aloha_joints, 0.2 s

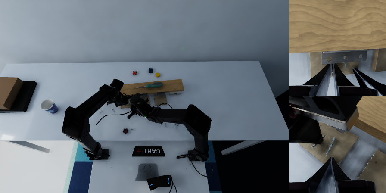R joints 55 108 59 13 8 7, 294 102 21, 55 59 -59, 72 -69 -1, 1. L joints -23 93 62 -43 11 -32, 306 151 27, 18 -25 -95, 13 -95 28, 4. Camera -145 6 933, 49 1 -87, 1 -100 -1
[-0.404, 1.628, 1.089, -0.751, 0.185, -0.550, 0.05, 0.968, 1.893, 1.034, 0.232, 0.148, 0.115, 0.01]

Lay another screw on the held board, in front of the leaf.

[-0.402, 1.630, 1.088, -0.743, 0.198, -0.545, 0.01, 0.968, 1.893, 1.034, 0.232, 0.148, 0.115, 0.02]
